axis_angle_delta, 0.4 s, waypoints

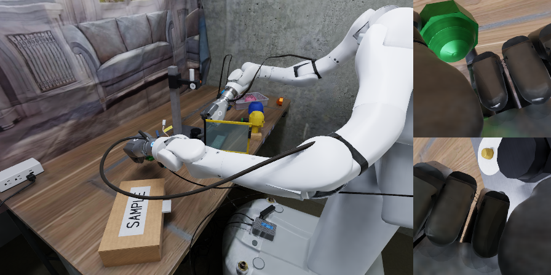R 569 57 66, 76 14 -64, 18 -98 1, 78, tips -54 -117 236, -53 -212 236, -13 -141 136, 7 -140 130, 21 -146 122. L 616 349 83, 23 -33 -92, 94 31 12, 52, tips -66 140 221, -66 204 221, -25 149 130, -6 151 126, 10 156 118. Camera 98 807 546, 44 -74 -51, -86 -51 0

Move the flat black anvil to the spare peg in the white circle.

right position: 2.8 1.3 -2.6; rotation: 0.72 0.68 0.13 0.2; gripper: 8.0; thumb: 0.0 0.0 0.0; index: 0.0 0.1 0.0
left position: 0.0 0.0 0.0; rotation: -0.61 -0.78 -0.13 0.1; gripper: 0.8
